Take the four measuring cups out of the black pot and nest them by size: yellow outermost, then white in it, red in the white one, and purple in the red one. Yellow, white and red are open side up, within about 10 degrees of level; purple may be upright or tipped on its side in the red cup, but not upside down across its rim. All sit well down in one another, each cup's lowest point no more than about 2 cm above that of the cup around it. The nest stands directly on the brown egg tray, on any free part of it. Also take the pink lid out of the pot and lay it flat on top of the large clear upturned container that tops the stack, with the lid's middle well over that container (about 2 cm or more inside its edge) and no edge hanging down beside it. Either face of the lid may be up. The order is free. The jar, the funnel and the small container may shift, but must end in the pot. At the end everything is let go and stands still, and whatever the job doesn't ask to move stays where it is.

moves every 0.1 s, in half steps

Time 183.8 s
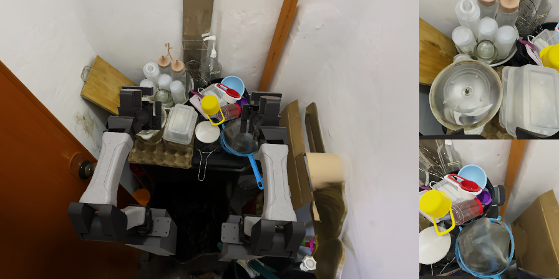C561 R546673367503565576600502495074 L446676374506568573600498494073

R490506510500496498495 L508500512497500495500
R482512521501492494495 L518500524494502491500
R466526540502486488484 L534502545489502484486
R457542555503480484488 L546512557480502478486
R459548555501480482494 L549520552476502475495
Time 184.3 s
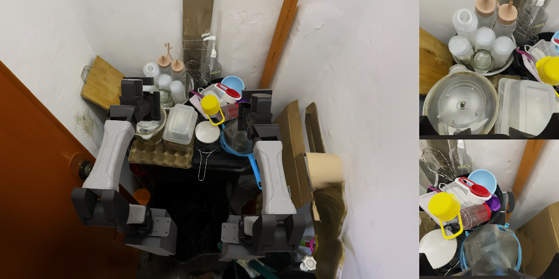C561 R539674373499563578600498504052 L449673383510568573600492494057

R463556554499482482492 L556524549473504473493
R465554557502482480484 L563524544471504470486
R460558562504480480500 L568522551469506468500
R474548544503486484500 L553524530474504475500
R476552542503488484491 L552528528472504476488
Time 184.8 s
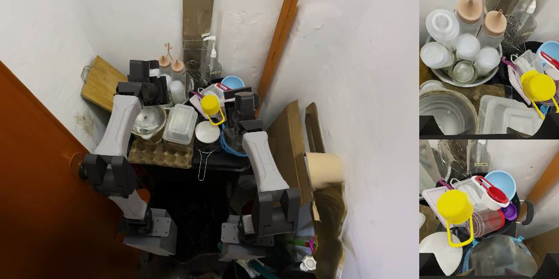C561 R531683382494562578598489516037 L458674396522572566597477494042

R476554542503488484492 L556528529470504474488
R468564549503486484500 L563526546469506472500
R463578548501484484496 L566544549469506470496
R465580546501486484493 L565558543467506471494
R474566540501488486500 L556558525468504476500
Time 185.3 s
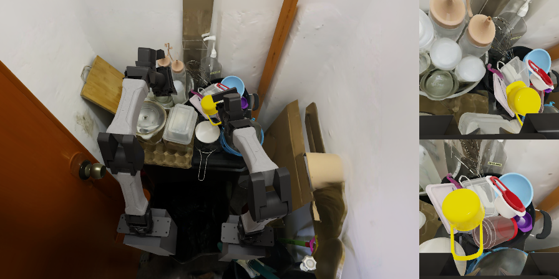C561 R523693391491561578595481525025 L468676410534574558592462494029

R480552533502490488500 L552564524470504478500
R487540526502494490500 L547566519473502481500
R488536518502494490500 L543566520477502483500
R494532511500496492500 L538566515478502486500
R499528504497498493500 L534558514482502487500
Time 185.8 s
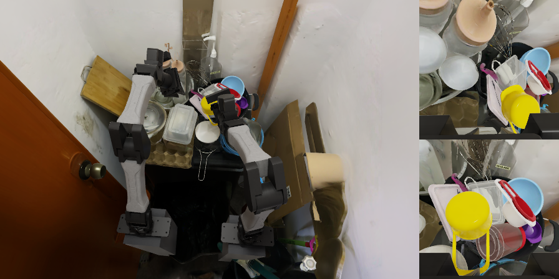C561 R520697396490559580593477529026 L474685415541576551589454497031

R504526499 L530546514486502489500
R505526497495500495500 L526538515490502490500
R503528494494500497500 L524534515492502490500
R503528494494500497500 L521534508491502492500
R503526494494500497500 L521534508491502492500
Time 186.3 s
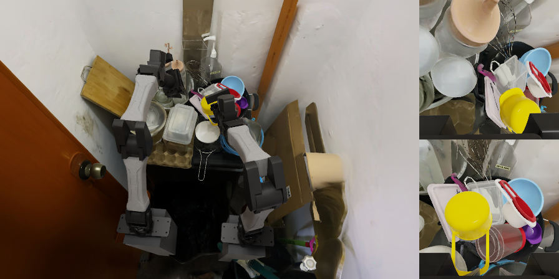C561 R520698396490560580593476529026 L476689418545575548586450499031

R503520494 L521534510491502494500
R503510496 L522536512491502494500
R500502498 L521536510491502494500
L516534501489502494500
L513530498491502496500
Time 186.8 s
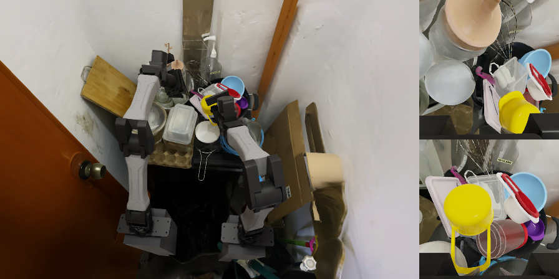C561 R521701396491561579592475530026 L478691420546575547586448498031

L513524498491500496500
L511524498493500497500
L511526498491500496500
L509526496490502498500
L507522497492502499500
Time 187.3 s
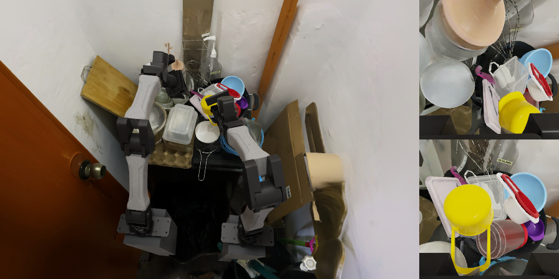C561 R521701396491561579592475530026 L479693421547575546585447499031

L503510494
L501498494
L499492496
L499492496
L499492496
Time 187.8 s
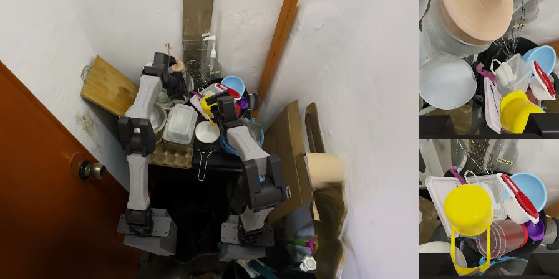C561 R521701396491561579592475530026 L480695420548576543585447500031

L498492498
L498492500
L498492500
L498492500
L498492500
L498492500
R499502506 L504498501
R498506512 L508504501
R498516524 L518516503
R496522532498500498500 L523524506
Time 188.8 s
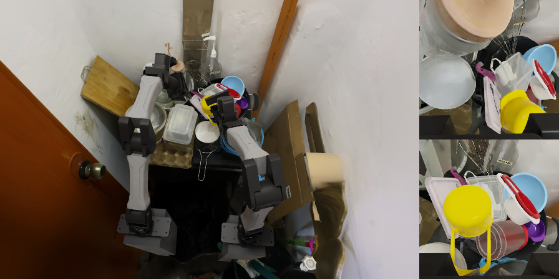C561 R520702397491561579592475530026 L481697420548577543585447501031

R496520530 L521524508
R496510532 L516520513506500501500
R496498532 L509522516506498501500
R496496534 L507524518
R498500532 L507524516
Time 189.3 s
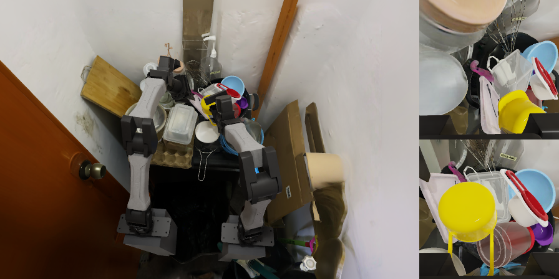C561 R520706400491563578592476530026 L484699420549576542584446499031

R499500526 L507520516
R500500524 L505526515
R499500526 L505532515
R499500526 L503536515
R500498522 L503536515
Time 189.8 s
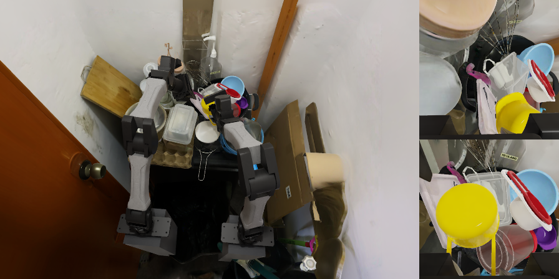C561 R519708402491563578592475530026 L485699421550575544584445498031

R501496518 L502536513
R501494516502500498474 L500538510497498504469
R501494516502500498474 L498538510497498504469
R501494514502500498488 L498538510497498504483
R498498512 L499538508
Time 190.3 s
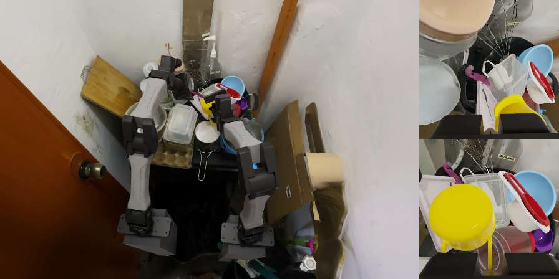C561 R520707403493562578592474529002 L485699422550574545584446497000

R498496510 L499538506495498503500
R499496506 L499534504495498503500
R499496504 L498522502
L498508502
L498496502
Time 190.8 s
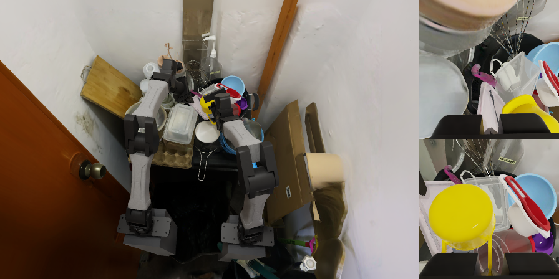C561 R519707405492561579592474530002 L485704422548576544585447499000

L500494502
L500494502
L500494500
L500494500
L500494500
L500494500
L500494500
L500494500
L500494500
L500494500
L495486495
L490478490
L481466482500500500514
L476454475498500500507
L475454471496498499523
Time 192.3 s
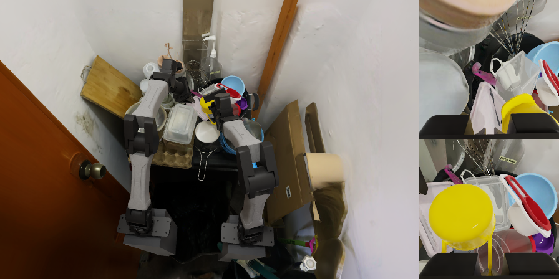C561 R519707404492562578592474530002 L485704421548576543585447500012

L472454474496496497513
L475462479498496498513
L481470480496496497508
L486478479494496497509
L489480482494498497506
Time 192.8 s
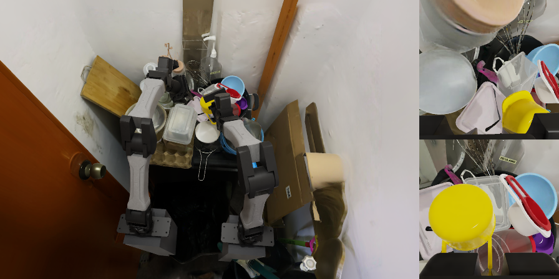C561 R519707404492562578592474530002 L482700420547577543585447503035

L491480482
L491478484
L492478486
L492478486
L494478489
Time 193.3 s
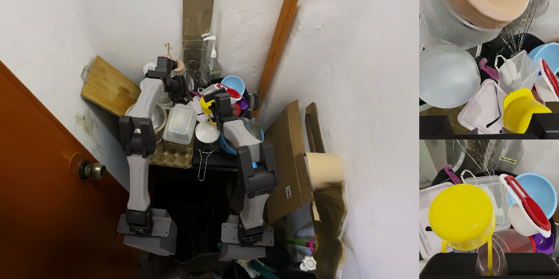C561 R519707404492562578592474530002 L481699419547577543585447504034

L498482491
L501492496
L502502498
L502508498
L502506500
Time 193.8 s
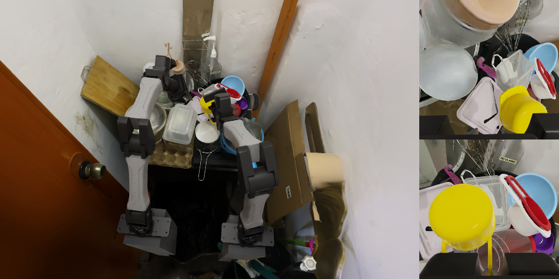C561 R519707404492562578592474530002 L481697418548577543584446504034

L502506502
L502506502
L502506502
L502506502
L500506502
L500506502
L500504502
R500492498 L500498500500500498500
R503482496 L496490497499498494500
R505460493 L493470493498496487500
R508438491 L488450488499494482500
R511416484499502508498 L483426483500494476500
R515400474499504516498 L480406478501492472500
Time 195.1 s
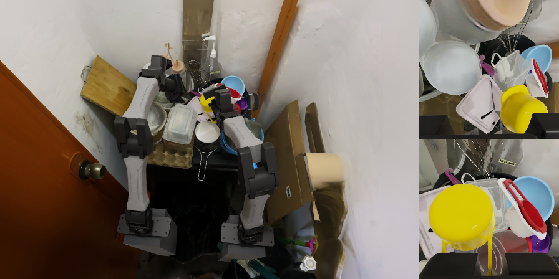C561 R519703404492564577592475531002 L479695417552575542580441508034

R517396463497508528498 L484392475504492468500
R517404450493510539498 L488394467502494466500
R511418443489512547498 L494406456500494465500
R505430438484512552498 L497416451499494463500
R500432435483512556498 L500426443501494462500
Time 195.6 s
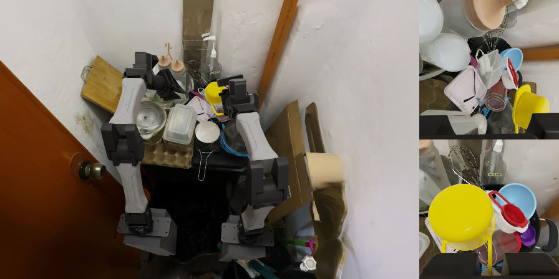C561 R523685398482563576597498524002 L476679409563563544565425514034

R498430435483510558498 L502426443503492460500
R494426434485510558498 L503424442507492461500
R492422433485510558498 L504420444509492461500
R478428433485510560498 L504420444511492461500
R468434431485510560498 L504424444512492459500
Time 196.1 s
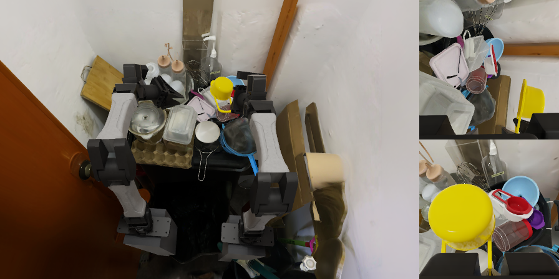C561 R525674390470561573595529515002 L476671396572551547547414521034

R452444430485510560498 L505432442509490461500
R444450429485512560498 L507436440509490461500
R438460427483512560498 L509442439509492463500
R438468429483512560498 L512448437511492463500
R439468436483512560498 L512452437511492463500
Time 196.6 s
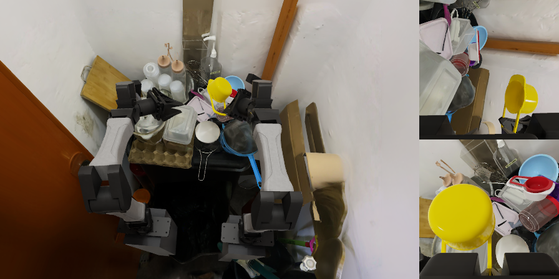C561 R516666378455554571578563502002 L477664380579532553522405524034

R438464440485514558498 L512454435509492463500
R437456444489514559498 L512452435509490465500
R437450446491514559498 L512450435511490465500
R441448446493514560498 L512452435511492465500
R442450451493514560498 L512454437509492465500
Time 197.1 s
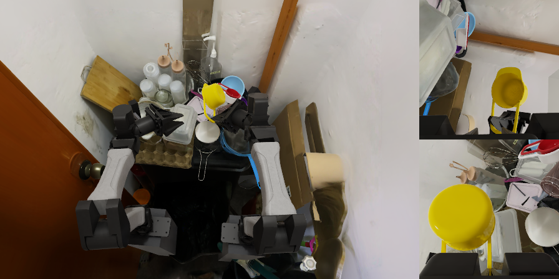C561 R505661367444544570552584488002 L479661366580515559500403525034

R444452451491514559498 L515460452507492471500
R444450451491514559498 L521462465507492475500
R447450456491516557498 L520468490507492483500
R456454461494516552498 L517478507506492489500
R468460474496516544498 L511484516505492493500
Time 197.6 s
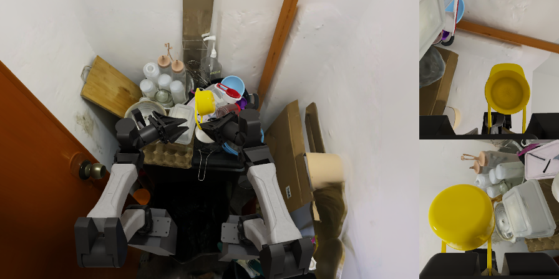C561 R494655356437531571522595479002 L484657359581504559488403523034

R481466482497516538498 L507490518505492497500
R486472487496514532498 L503496517502494498500
R488476490499512526498 L503500515502494498500
R490480490500512522498 L504498513
R492482490501510518498 L504496511
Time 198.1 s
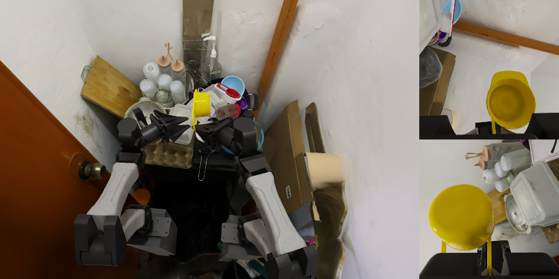C561 R489651353436523573505596474002 L485656360580503560486403522034

R499486494501510514498 L502498511
R499486494502508513498 L500498510
R498488491501508514498 L500500508
R496490491502506513498 L500500508
R500494492502506511498 L501500506
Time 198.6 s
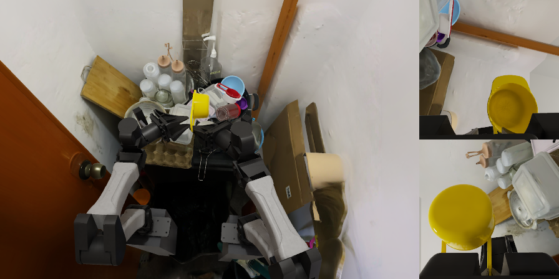C561 R488650351436521574498596472002 L485656361579502561486403521034

R503494496505506507498 L499500506
R504496499505506505498
R504496499506504503498
R504496499506504503498
R505496497506504503498
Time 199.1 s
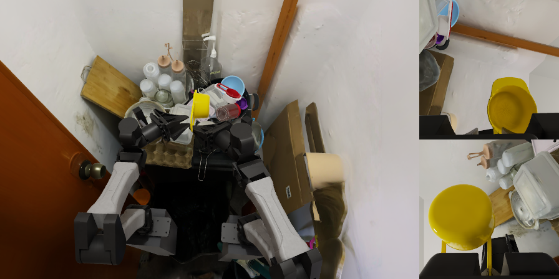C561 R488650351437519575496596472002 L485656361579502562486403521034

R503496496
R502496498
hold
hold
hold
